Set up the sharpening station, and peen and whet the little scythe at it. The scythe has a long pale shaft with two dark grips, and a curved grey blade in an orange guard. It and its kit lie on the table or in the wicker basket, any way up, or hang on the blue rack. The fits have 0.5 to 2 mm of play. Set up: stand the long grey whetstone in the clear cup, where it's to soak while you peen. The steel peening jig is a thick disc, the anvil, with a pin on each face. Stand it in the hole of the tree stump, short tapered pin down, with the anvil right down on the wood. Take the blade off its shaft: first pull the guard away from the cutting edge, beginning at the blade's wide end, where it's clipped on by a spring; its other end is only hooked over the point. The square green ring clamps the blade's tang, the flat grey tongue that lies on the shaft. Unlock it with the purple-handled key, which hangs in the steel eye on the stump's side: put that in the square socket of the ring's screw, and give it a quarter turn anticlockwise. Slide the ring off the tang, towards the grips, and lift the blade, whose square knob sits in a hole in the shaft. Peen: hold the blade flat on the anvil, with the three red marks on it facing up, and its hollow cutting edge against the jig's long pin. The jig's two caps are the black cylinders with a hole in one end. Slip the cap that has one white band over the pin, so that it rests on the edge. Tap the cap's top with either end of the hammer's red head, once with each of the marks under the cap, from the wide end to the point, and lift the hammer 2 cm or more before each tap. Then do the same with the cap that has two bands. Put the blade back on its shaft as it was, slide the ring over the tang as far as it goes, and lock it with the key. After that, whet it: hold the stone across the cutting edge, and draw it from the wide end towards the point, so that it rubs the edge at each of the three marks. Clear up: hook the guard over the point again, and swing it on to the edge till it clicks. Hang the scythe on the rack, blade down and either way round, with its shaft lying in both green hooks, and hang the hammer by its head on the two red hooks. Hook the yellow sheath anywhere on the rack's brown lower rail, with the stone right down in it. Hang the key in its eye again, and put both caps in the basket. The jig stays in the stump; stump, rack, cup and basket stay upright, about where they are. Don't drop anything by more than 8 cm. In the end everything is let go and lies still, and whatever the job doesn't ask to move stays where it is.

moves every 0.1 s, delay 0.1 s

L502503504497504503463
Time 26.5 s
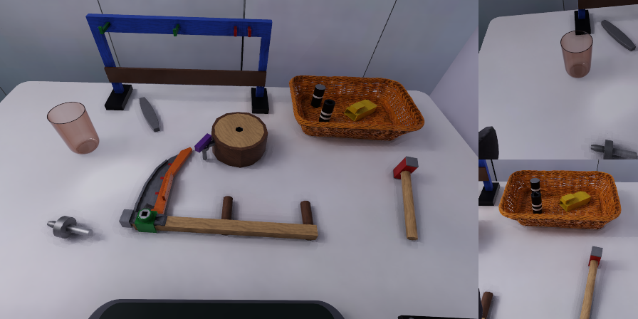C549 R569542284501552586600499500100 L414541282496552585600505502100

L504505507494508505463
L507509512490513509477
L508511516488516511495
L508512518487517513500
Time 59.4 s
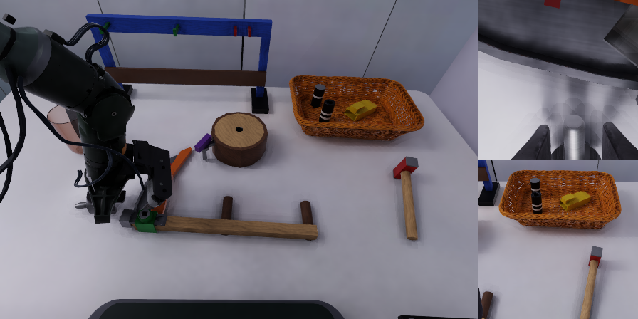C549 R569542284501552586600499500100 L441605313475597497519502402032

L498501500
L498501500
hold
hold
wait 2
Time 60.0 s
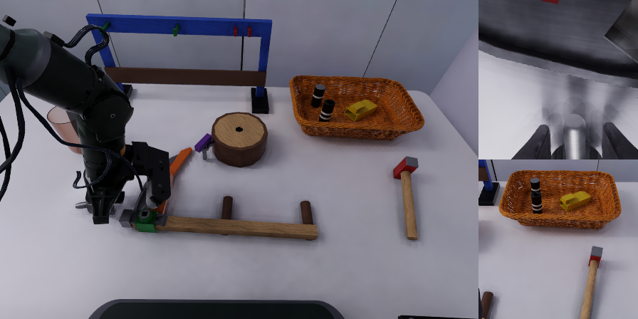C549 R569542284501552586600499500100 L440605313474597497518502402032

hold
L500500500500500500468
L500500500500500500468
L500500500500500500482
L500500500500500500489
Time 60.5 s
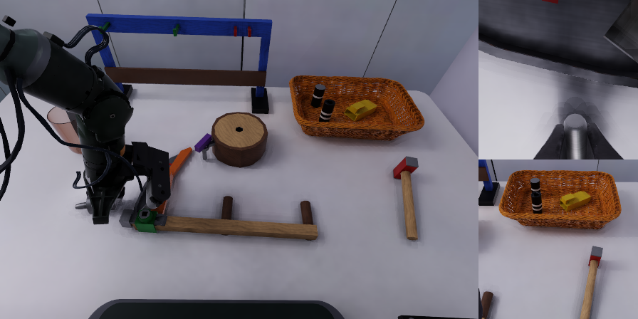C549 R569542284501552586600499500100 L440605313474597497518502402012

L500500500500500500489
L500500500500500500489
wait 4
L500487499
L500474499
L503468500503499497490
L507466502505498495490
L515473506510497489490
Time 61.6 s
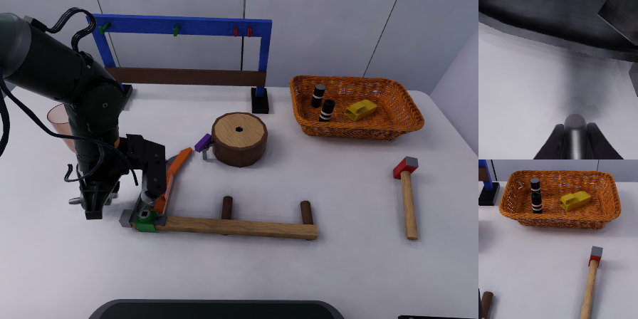C549 R569542284501552586600499500100 L440599313475597499519504402012

L520479508514496485490
L524484509517495482490
L527486510518495480490
L530485511518494478490
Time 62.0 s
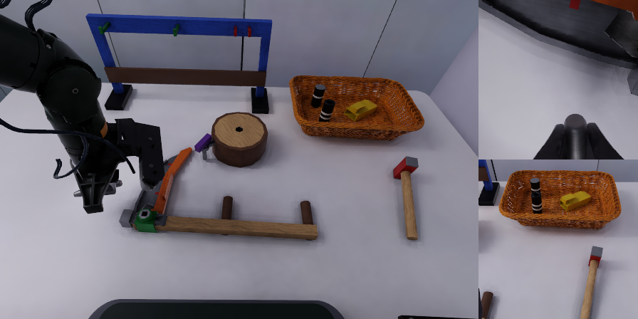C549 R569542284501552586600499500100 L444594314489599511524514404012

L532483512517494478490
L533482513517494477490
L534481513517494477490
L534480514516494476490
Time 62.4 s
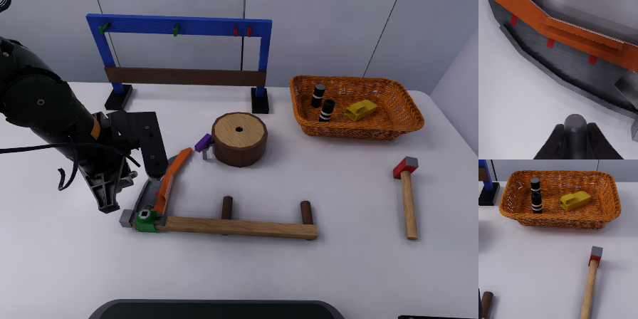C549 R569542284501552586600499500100 L452592317509596528533524409012

L535479514516493475490
L536477515516493475490
L538475515515494474490
L539474516515494474490
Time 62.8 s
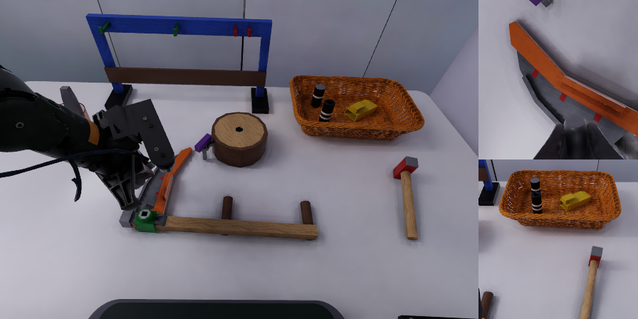C549 R569542284501552586600499500100 L461589320528586542546527415012

L539473517514495473490
L539473517514495473490
L540475516512494472490
L541475515512496473490
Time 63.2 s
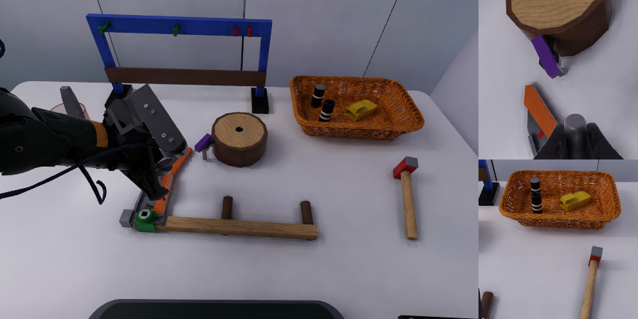C549 R569542284501552586600499500100 L472584324545570555557524422012

L540474516511495472490
L538475516510496473490
L535477514509496475490
L530480512508497479490
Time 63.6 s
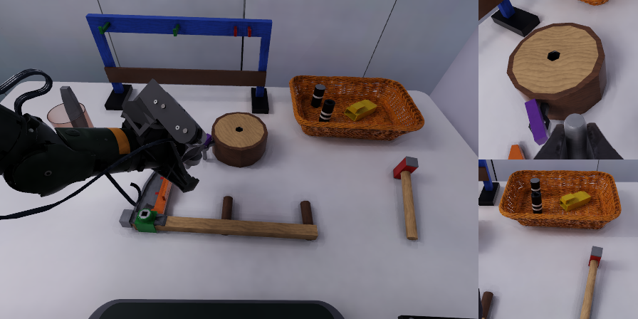C549 R569542284501552586600499500100 L484581328558552563566515426012

L521481510507498485490
L519482510506498487490
L518483510506498487490
L519484510506498487490
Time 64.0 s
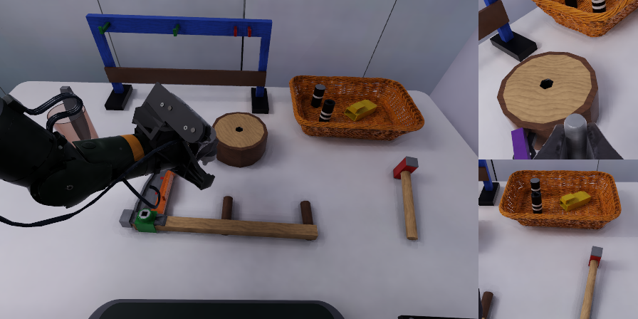C549 R569542284501552586600499500100 L489580329563542566569510428012

L517483509505499488490
L516483509505499488490
L516483508505499489490
L517484507506499489490
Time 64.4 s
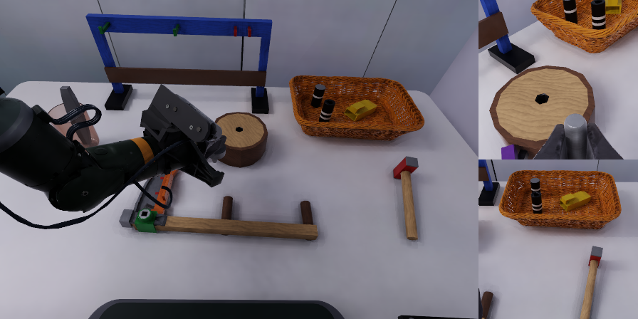C549 R569542284501552586600499500100 L493580331565536567571505429012

L515484506505499490490
L511484506505499491490
L508484506504499493490
L507484505504499494490
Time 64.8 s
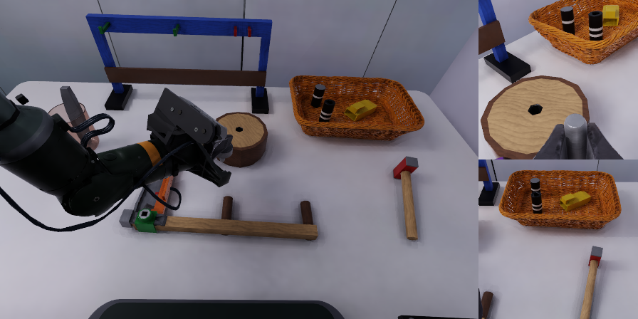C549 R569542284501552586600499500100 L495580331566532568571503430012

L507484505503499495490
L507485504503499495490
L506487503503500496490
L503490502502500497490
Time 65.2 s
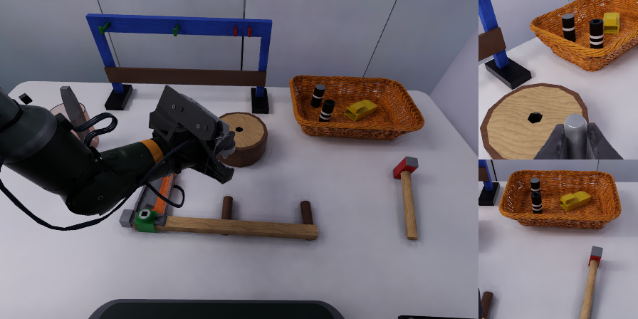C549 R569542284501552586600499500100 L496578332566529569572502430012

L502494501
L501496501
L500497500
L500498500
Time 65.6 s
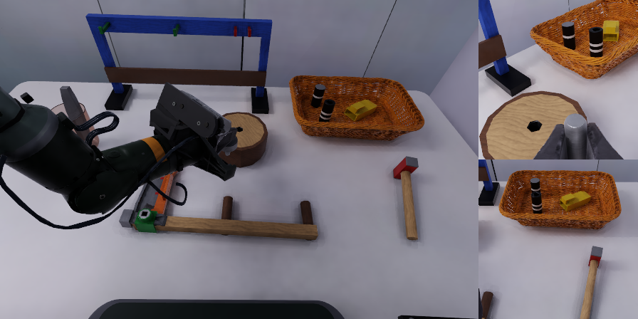C549 R569542284501552586600499500100 L497577333567527569572502430012

hold
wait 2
L503500512
L506500525
L508501535
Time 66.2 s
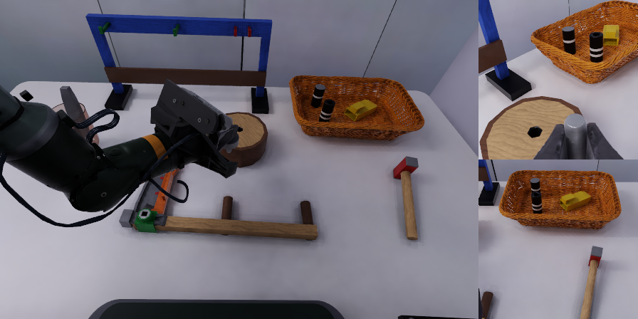C549 R569542284501552586600499500100 L498575334567525570572501430012

L507507538
L504511526498500503490
L503512522498500503490
L503512519498500503490
